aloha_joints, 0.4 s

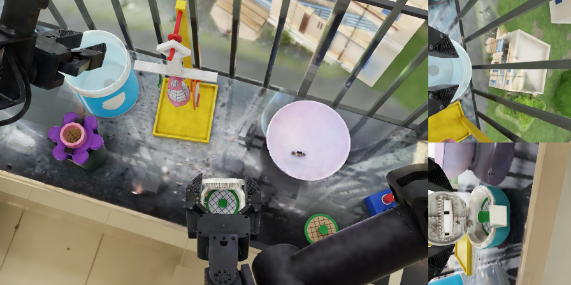R joints -45 -22 107 -109 110 25 103, 346 -21 70, 78 -19 -59, 24 97 1, 74. L joints -45 35 -31 -99 34 73 -20, 592 156 179, 48 -41 -77, -65 -76 0, 39. Camera 174 34 891, 28 -6 -96, -21 -98 0
[-0.782, 0.614, -0.542, -1.732, 0.597, 1.273, -0.344, 0.38, -0.792, -0.381, 1.863, -1.895, 1.926, 0.430, 1.805, 0.72]

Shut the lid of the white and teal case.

[-0.782, 0.614, -0.542, -1.732, 0.597, 1.273, -0.344, 0.38, -0.505, -0.327, 1.745, -1.672, 2.405, 0.377, 1.806, 0.32]
